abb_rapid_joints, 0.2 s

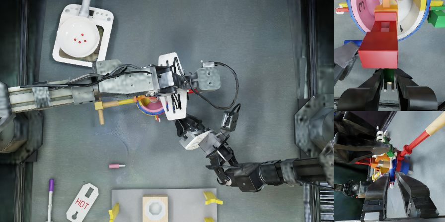R joints 19 22 35 82 -67 32, 45 -17 87, 74 61 -27, 7 -48 -87, 10. L joints 12 19 -3 -2 52 4, 102 -34 116, 4 -35 -93, 99 14 -1, 13. Camera 0 7 849, 7 0 -100, 0 -100 0
T_ROB_R: MoveAbsJ [19.1,21.5,34.7,82.1,-66.9,31.7], vmax, fine, tool0;
T_ROB_R: g_MoveTo 10.1;
T_ROB_L: MoveAbsJ [12.4,19.0,-3.2,-1.9,52.1,3.5], vmax, fine, tool0;
T_ROB_L: g_MoveTo 13.2;

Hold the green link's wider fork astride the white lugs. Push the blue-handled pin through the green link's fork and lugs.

T_ROB_R: MoveAbsJ [18.1,21.4,35.0,82.3,-67.0,32.2], vmax, fine, tool0;
T_ROB_R: g_MoveTo 0.0;
T_ROB_L: MoveAbsJ [12.2,19.1,-3.4,-2.0,52.2,3.6], vmax, fine, tool0;
T_ROB_L: g_MoveTo 0.4;
